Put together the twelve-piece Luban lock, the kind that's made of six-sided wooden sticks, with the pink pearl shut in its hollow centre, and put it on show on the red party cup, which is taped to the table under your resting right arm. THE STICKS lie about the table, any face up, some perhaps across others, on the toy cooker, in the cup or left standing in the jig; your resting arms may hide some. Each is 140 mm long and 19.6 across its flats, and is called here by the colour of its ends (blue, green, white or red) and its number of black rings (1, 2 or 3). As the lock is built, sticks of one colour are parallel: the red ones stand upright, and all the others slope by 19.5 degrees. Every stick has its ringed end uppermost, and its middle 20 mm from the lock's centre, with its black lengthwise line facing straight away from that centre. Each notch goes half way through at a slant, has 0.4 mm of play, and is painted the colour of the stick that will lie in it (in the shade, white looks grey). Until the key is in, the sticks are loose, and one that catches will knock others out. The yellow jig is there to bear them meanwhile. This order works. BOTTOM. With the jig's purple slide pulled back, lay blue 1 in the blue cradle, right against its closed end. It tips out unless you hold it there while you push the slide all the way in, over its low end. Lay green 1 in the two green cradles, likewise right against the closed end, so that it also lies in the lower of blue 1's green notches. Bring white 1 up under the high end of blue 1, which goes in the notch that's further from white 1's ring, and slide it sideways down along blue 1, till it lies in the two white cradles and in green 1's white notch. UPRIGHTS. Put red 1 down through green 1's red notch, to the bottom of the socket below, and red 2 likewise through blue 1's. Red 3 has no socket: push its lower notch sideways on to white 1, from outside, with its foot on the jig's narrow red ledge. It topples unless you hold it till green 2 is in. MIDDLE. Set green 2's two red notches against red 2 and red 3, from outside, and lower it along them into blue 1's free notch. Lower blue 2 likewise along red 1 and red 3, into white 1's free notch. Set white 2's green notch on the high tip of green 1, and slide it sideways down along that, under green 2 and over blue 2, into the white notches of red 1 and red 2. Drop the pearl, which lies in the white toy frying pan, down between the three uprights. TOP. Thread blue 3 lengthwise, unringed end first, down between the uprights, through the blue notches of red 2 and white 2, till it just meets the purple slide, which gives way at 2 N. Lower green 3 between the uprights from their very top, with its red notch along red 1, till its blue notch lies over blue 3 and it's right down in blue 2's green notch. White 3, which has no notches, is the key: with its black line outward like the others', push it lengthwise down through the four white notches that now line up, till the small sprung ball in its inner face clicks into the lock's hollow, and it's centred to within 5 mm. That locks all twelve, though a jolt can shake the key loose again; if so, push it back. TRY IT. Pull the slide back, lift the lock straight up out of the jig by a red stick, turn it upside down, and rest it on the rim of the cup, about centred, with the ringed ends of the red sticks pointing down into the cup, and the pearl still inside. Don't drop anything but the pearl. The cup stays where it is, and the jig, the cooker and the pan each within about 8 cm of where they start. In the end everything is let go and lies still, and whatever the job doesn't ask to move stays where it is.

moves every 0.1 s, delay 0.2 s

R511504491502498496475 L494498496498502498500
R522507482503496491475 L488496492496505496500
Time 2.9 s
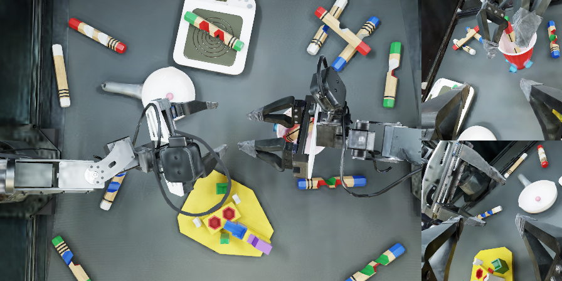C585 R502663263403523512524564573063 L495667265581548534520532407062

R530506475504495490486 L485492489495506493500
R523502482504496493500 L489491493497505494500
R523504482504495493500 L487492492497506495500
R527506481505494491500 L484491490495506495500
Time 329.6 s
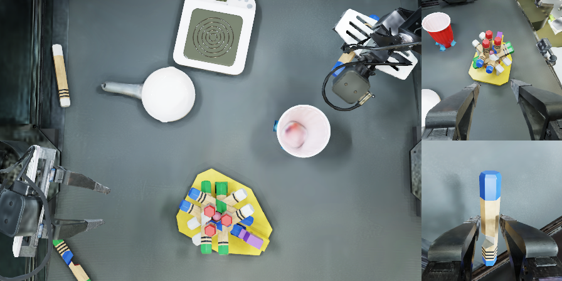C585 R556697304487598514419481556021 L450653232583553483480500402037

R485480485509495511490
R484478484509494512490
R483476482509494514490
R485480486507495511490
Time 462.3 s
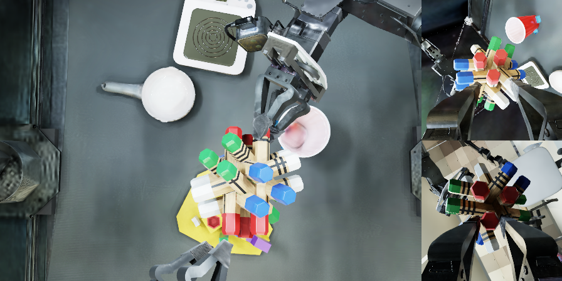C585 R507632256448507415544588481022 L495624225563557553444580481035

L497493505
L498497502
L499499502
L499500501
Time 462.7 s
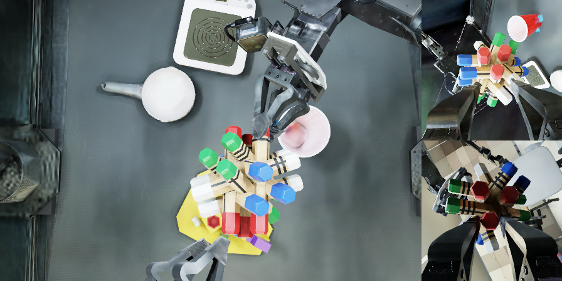C585 R507632256448506415544588480022 L494622226564556553445581480035

hold
hold
hold
hold
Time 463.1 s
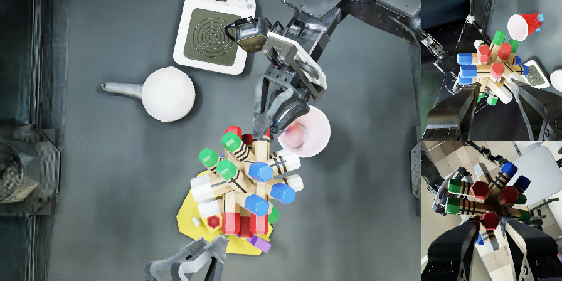C585 R507632256448506415544588480022 L494622226564556553445581480035

L500498500
L499496502499499499500
L502501505499500493500
L505507509500502488500
L505508507501503491500
L507509505501502496500
L508507504
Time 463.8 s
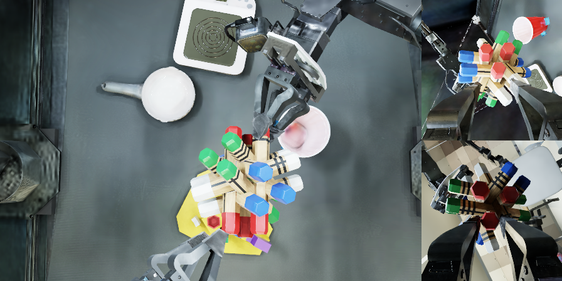C585 R507632256448506415544588480022 L494623228568551553452585480035

L508508504500500498500
L507507502
L506506501
L507506502
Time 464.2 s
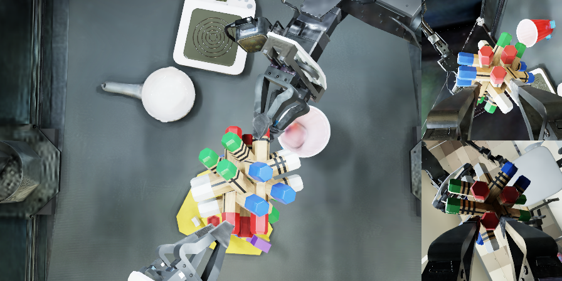C585 R507632256448506415544588480022 L496625230571548552455587480035

L507509502
L508509503501501501500
L507510501
L506508500
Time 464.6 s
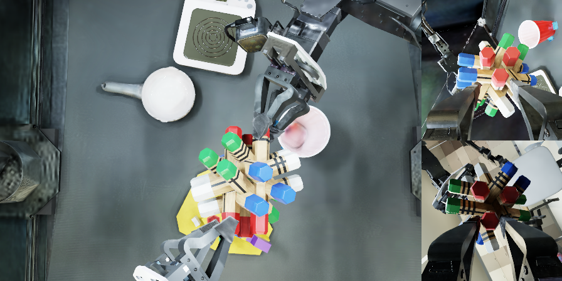C585 R507632256448506415544588480022 L498626231571547552456588480035

L504508498502501503500
L504507498502500503500
L504506497
L503505498
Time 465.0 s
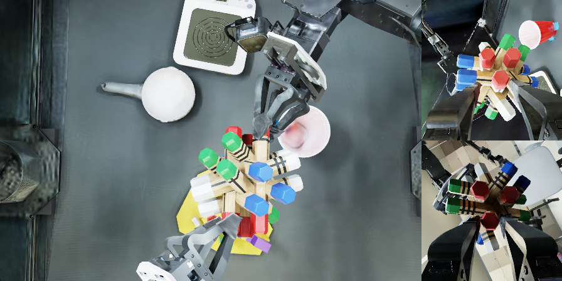C585 R507632256448506415544588480022 L498626232571547552456588481035

L503502497
L502500498
hold
hold
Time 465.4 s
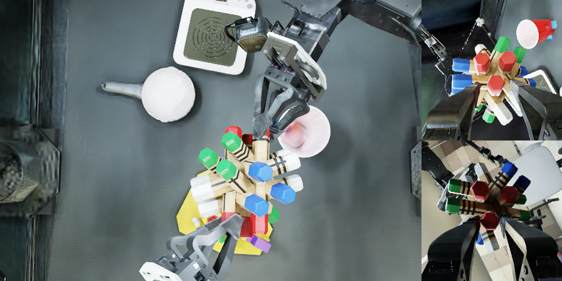C585 R507632256448506415544588480022 L499628232570548552454587482035

hold
hold
hold
L500499500500500500464
L500499500500500500464
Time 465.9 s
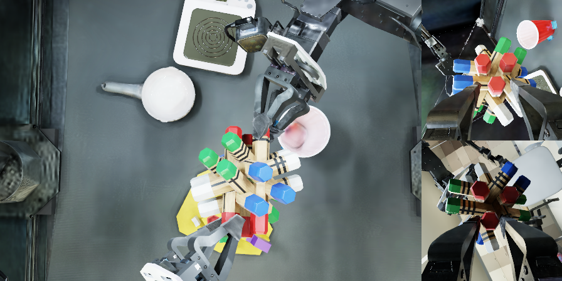C585 R507632256448506415544588480022 L499628231570548552454587482035

L500500500500500500478
L500500500500500500479
L500499500500501499479
hold
L500500500
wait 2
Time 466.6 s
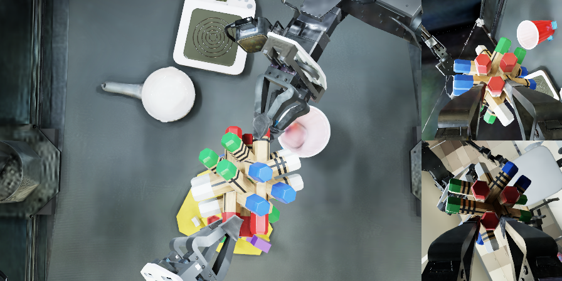C585 R507632256448506415544588480022 L499628231570548552454587482021

hold
hold
hold
hold
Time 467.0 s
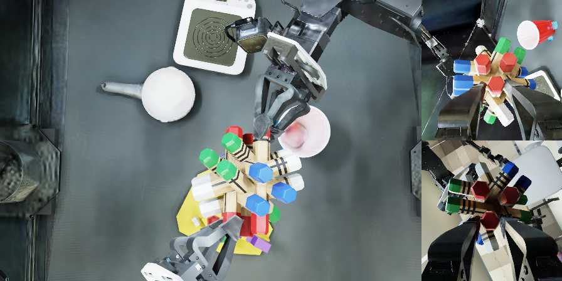C585 R507632256449506414544588480022 L500628231571548552454587482021

R500500501500500500514
R500500501500500500512
R500500502500500500509
L499498501
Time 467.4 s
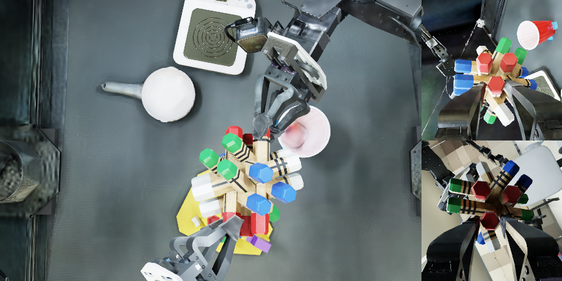C585 R507632256448506415544588480028 L500628231571548552454587482021

R504500508
R508499513
R508498515502500500500
R508499515
